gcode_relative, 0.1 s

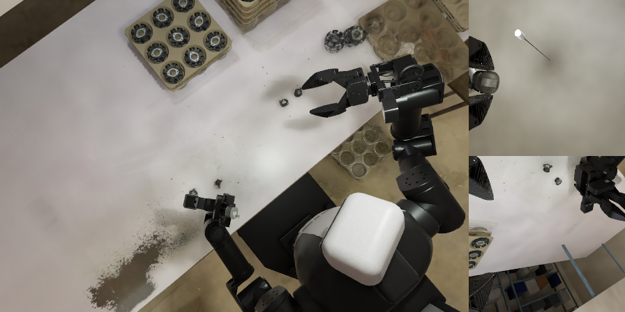R 403 -176 410, 45 79 -41, 63 4 78, 92. L 294 182 409, -9 -13 99, -65 76 4, 31. Camera 341 126 1141, 9 -7 -99, -63 -78 0

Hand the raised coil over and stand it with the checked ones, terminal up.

T1 G91 G1 X-23.0 Y19.3 Z4.9 A-2.4 B-2.5 C6.3 S92.4
T2 G91 G1 X0.0 Y0.0 Z0.0 A0.0 B0.0 C0.0 S0.0
